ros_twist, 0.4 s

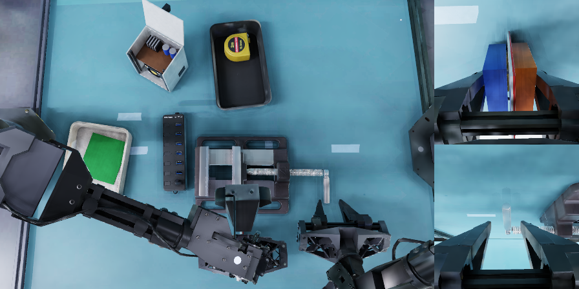R -115 -195 56, 69 -2 -72, 1 100 -2, 33. L -200 -19 38, 0 0 -100, 0 -100 0, 46. Camera -152 4 806, 22 3 -98, 0 -100 -3

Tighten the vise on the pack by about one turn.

right_twist: {linear: {x: 0.000, y: 0.000, z: 0.000}, angular: {x: 0.00, y: 0.00, z: 0.00}}
right_gripper: {position: 0.032}
left_twist: {linear: {x: 0.000, y: 0.002, z: 0.064}, angular: {x: -0.01, y: 0.00, z: 0.00}}
left_gripper: {position: 0.002}
